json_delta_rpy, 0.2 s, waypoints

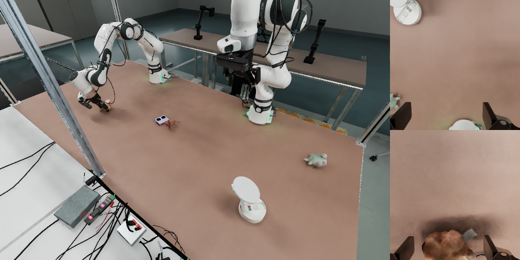R 601 -496 13, -31 0 -95, 1 -100 0, 89. L 491 545 494, -13 4 -99, -4 -100 -4, 89. Camera 1178 814 892, -60 -44 -66, -59 81 0

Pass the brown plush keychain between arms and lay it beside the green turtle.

{"right": {"position": {"x": -1.9, "y": -0.7, "z": 3.1}, "rotation": {"roll": 0.0, "pitch": 0.0, "yaw": 0.2}}}
